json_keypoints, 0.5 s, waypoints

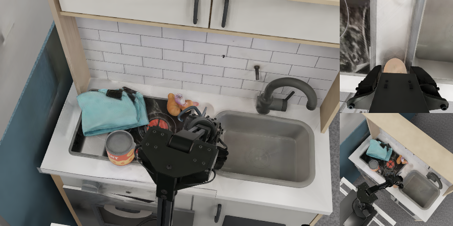R 243 -59 82, 0 0 -100, 8 -100 0, 49. Camera -196 -37 951, 54 7 -84, 12 -99 0
{"arm": {"points": [242.3, -59.1, 202.1, 240.2, -24.2, 82.2, 245.5, -93.0, 82.0]}}

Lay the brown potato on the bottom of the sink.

{"arm": {"points": [242.9, -59.2, 207.4, 241.4, -45.3, 87.4, 243.4, -71.5, 87.3]}}
